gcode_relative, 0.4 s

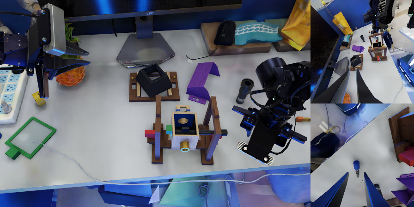R 308 -347 54, 7 -4 -100, 73 68 3, 35. L 462 36 277, 11 -89 -44, -90 10 -43, 16. Camera 71 -12 607, 59 -15 -80, -25 -97 0

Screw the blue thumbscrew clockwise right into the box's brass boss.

T1 G91 G1 X0.9 Y0.4 Z-1.4 A0.1 B0.2 C0.2 S35.1
T2 G91 G1 X0.0 Y0.0 Z0.0 A0.0 B0.0 C0.0 S16.9
